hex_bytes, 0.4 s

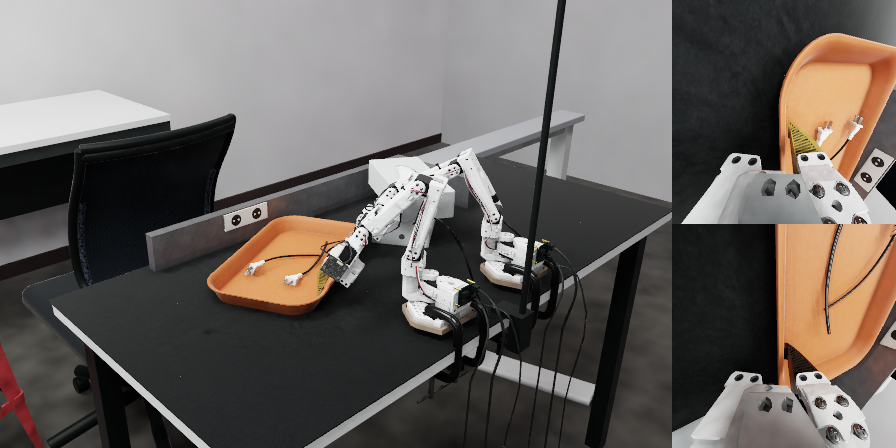R 39 610 1303, -47 87 16, -82 -49 30, 5. L -30 609 1110, -46 87 15, -82 -49 30, 6. Camera 636, 0 40 92, 100 0 0

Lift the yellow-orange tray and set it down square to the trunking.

89886D6C16B88407B1FFF89984E6B86A88657EAFFF
